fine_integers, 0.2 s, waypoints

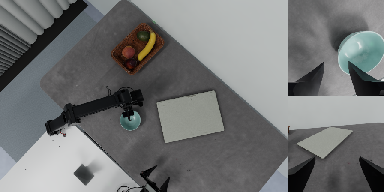R 240 -306 128, 98 -1 -21, -3 -100 -9, 88. L 367 63 84, -13 -11 -98, -56 -81 17, 46. Camera 382 -54 1199, 9 8 -99, 67 -75 0
24009,-30631,12784,-24026,1265,-19377,8780,36699,6280,8370,28566,-8926,-1439,4607

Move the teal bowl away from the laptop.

24011,-30634,12797,-24022,1271,-19380,8780,36368,5449,4370,28525,-8933,-960,4524
